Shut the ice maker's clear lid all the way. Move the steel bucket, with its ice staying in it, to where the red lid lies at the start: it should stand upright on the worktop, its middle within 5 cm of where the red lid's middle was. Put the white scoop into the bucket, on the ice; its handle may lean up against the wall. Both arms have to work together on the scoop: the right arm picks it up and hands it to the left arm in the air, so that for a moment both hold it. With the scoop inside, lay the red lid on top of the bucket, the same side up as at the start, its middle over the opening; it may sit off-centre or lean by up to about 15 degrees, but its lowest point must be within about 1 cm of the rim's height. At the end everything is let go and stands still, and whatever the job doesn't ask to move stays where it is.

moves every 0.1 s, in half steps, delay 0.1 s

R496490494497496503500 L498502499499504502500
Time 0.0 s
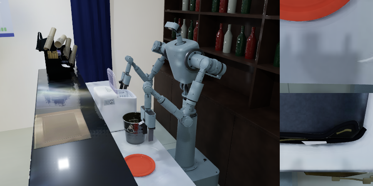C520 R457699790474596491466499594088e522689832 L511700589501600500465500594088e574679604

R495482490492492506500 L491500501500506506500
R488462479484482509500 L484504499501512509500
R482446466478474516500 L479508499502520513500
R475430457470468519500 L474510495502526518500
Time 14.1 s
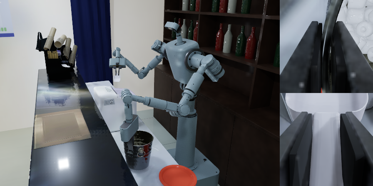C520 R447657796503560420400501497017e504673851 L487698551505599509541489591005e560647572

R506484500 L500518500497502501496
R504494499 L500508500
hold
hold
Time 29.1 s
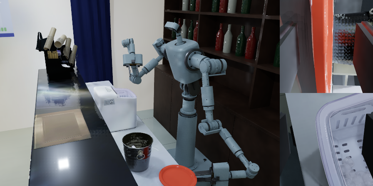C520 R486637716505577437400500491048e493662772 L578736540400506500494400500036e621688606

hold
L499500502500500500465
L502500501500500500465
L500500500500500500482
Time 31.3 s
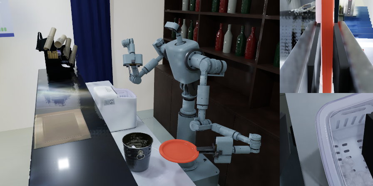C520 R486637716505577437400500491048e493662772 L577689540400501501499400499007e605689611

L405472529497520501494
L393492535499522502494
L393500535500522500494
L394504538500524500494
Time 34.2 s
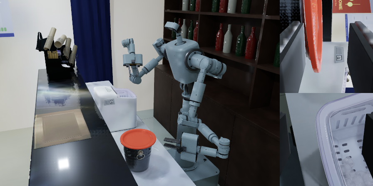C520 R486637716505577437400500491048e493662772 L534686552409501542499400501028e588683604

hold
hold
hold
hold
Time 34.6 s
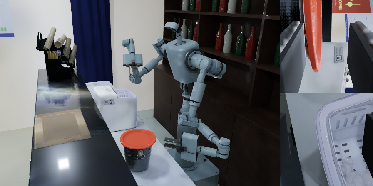C520 R486637716505577437400500491048e493662772 L534686552409501542499400501028e588683604

hold
hold
hold
hold
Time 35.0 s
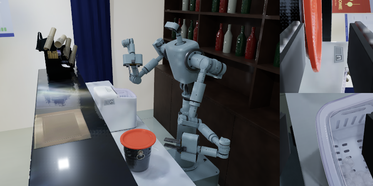C520 R486637716505577437400500491048e493662772 L534686552409501542499400501028e588683604

hold
hold
hold
hold
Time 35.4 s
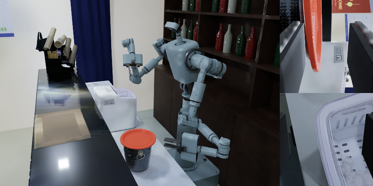C520 R486637716505577437400500491048e493662772 L534686552409501542499400501028e588683604

done
